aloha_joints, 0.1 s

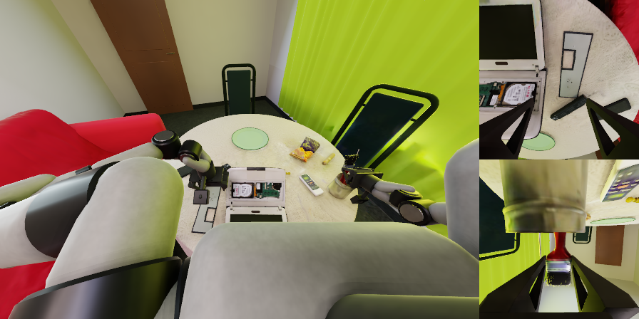R joints -40 88 -86 -100 -104 40 -5, 441 -411 146, 93 2 -37, -2 100 0, 41. L joints -9 76 -13 -143 -27 -49 -86, 344 173 156, 0 -2 -100, 2 100 -2, 89. Torso joints 600. Base. Camera 61 61 602, 70 1 -71, 0 -100 -1
[-0.150, 1.327, -0.226, -2.488, -0.474, -0.863, -1.508, 0.99, -0.704, 1.527, -1.498, -1.739, -1.810, 0.691, -0.094, 0.46, 0.600, 0.000, 0.000, 0.000]

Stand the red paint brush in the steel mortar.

[-0.150, 1.327, -0.226, -2.488, -0.474, -0.863, -1.508, 0.99, -0.693, 1.518, -1.497, -1.730, -1.814, 0.700, -0.098, 0.00, 0.600, 0.000, 0.000, 0.000]
